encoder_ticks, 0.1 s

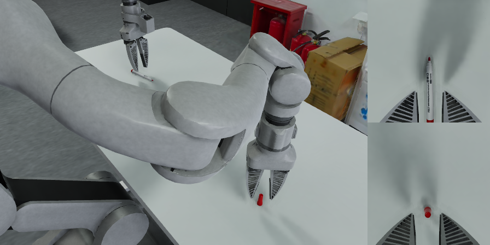R joints -20 -67 -61 -106 13 -73 62, 475 -353 49, 4 6 -100, 77 -64 0, 38. L joints 3 55 78 -66 -2 21 -75, 570 391 48, 3 -10 -99, -97 -22 0, 38. Camera -31 -735 707, 47 65 -59, 81 -58 0
1822,1286,1359,846,2191,1212,2750,38,2081,2670,2934,1301,2024,2289,1198,38

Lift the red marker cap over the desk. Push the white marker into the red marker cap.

1830,1314,1336,876,2174,1218,2748,38,2046,2650,3016,1323,1981,2292,1234,38
